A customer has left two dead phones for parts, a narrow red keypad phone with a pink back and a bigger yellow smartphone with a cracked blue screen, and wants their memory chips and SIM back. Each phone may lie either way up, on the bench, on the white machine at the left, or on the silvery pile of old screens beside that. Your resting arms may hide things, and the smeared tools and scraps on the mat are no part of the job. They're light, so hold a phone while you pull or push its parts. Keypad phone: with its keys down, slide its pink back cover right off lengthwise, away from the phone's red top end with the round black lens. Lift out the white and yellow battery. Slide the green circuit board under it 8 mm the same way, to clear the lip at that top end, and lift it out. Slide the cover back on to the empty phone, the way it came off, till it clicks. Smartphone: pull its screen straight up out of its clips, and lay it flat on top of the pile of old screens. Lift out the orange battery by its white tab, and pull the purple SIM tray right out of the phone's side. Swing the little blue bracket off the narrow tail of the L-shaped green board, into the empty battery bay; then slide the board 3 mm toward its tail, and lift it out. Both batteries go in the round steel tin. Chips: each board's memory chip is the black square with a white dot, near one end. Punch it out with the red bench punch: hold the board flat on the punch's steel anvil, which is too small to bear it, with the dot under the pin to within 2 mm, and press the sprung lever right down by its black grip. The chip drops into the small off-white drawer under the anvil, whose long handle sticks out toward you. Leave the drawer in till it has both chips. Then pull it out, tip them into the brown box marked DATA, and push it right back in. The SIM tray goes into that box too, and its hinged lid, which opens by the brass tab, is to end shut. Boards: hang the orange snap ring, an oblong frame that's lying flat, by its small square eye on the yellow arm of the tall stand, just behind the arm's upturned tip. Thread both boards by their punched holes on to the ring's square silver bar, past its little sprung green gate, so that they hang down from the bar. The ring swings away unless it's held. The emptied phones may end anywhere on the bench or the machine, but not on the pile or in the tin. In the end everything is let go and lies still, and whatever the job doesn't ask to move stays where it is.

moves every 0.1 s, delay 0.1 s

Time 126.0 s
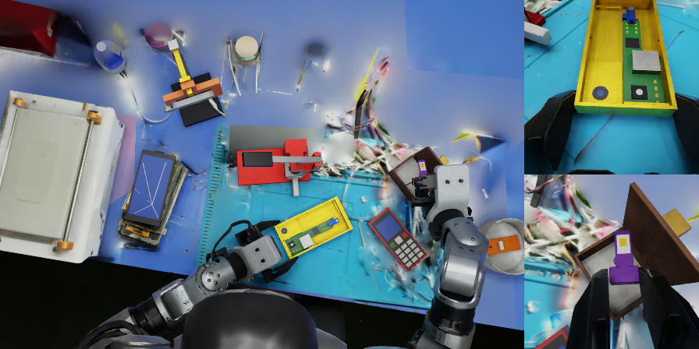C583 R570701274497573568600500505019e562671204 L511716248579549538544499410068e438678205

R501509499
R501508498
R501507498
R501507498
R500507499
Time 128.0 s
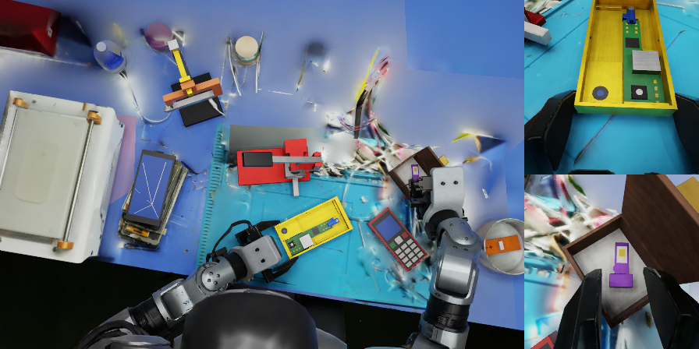C583 R571707274497573568600499505028e560672203 L511716248579549538544499410068e438678205

R500502499
hold
hold
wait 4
R499490500
R499479500
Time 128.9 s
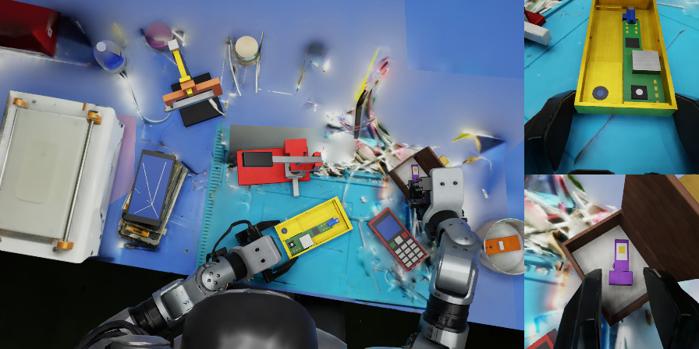C583 R571707274497574567600499505028e561672203 L511716248579549538544499410068e438678205

R494479498499498500500
R488485497498496501500
R483493495497495501500
R482494496496494501500
R483495496497495501500
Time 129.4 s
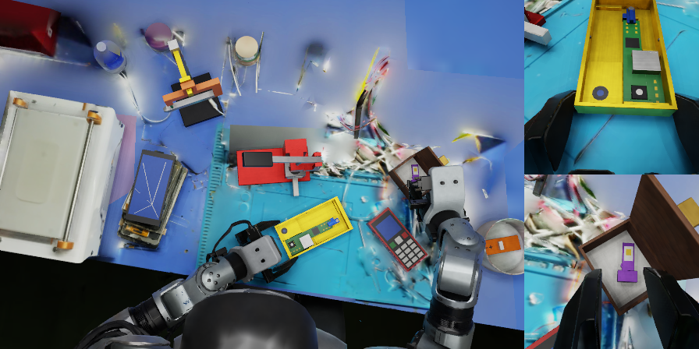C583 R568702273495576565600499509028e562671204 L511716248579549538544499410068e438678205

R483498495497495501500
R483501494498495501500
R482503493498495500500
R482504492498495500500
R482504492497495500500
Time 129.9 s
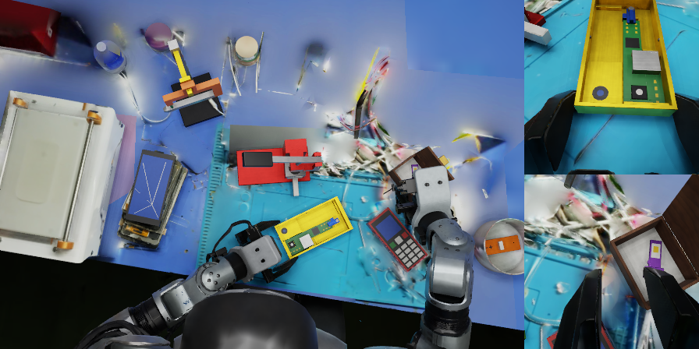C583 R561702271490578562599499516028e562671204 L511716248579549538544499410068e438678205

R482504492497495500500
R483504492498495500500
R483504492499495500472
R484504491499495500472
R483504491499496500485
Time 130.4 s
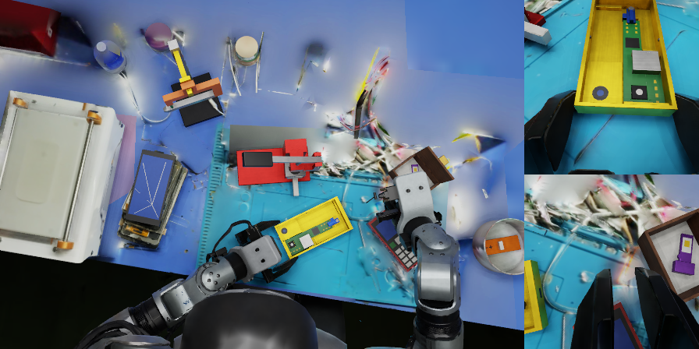C583 R554703268487580559597499523000e561672202 L511716248579549538544499410068e438678205

R483504490499496500500
R483504490499496500500e500499494
R484504490499495499500e501498493
R482503490499495500500
R483502490500495500500
